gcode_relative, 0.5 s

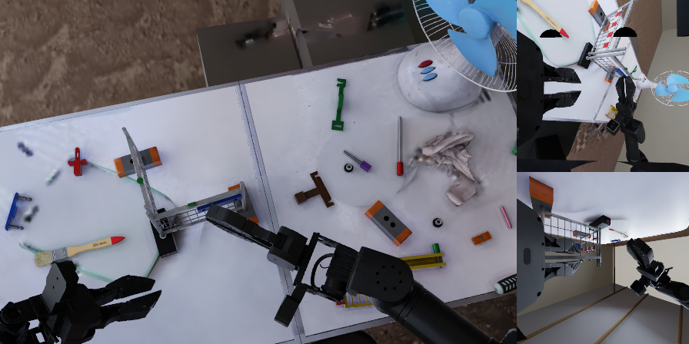R 422 11 146, 71 71 1, 0 -1 100, 19. L 334 168 103, 8 -77 -63, -93 -28 22, 20. Camera 150 21 1112, 32 -11 -94, -33 -94 0

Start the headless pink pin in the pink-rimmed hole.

T1 G91 G1 X-19.6 Y-56.8 Z-7.4 A3.0 B9.1 C-8.6 S26.2
T2 G91 G1 X0.0 Y0.0 Z0.0 A0.0 B0.0 C0.0 S20.8
